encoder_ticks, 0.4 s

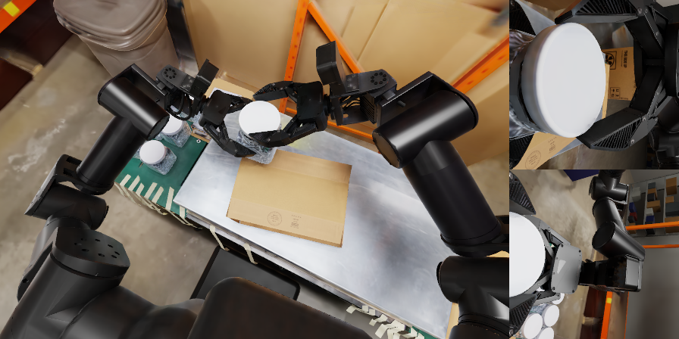R joints -75 -20 62 -89 -47 33 61, 406 182 456, -33 84 -42, 93 36 0, 90. L joints -13 47 1 -118 28 35 -77, 409 149 375, 8 -91 -41, -100 -9 0, 92. Camera 158 49 914, 30 15 -94, 45 -89 0
1199,1826,2751,1034,1518,2422,2738,90,1895,2580,2058,710,2362,2441,1173,92

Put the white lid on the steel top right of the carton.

1191,1817,2744,1029,1510,2428,2745,50,1932,2589,2091,693,2371,2437,1172,51
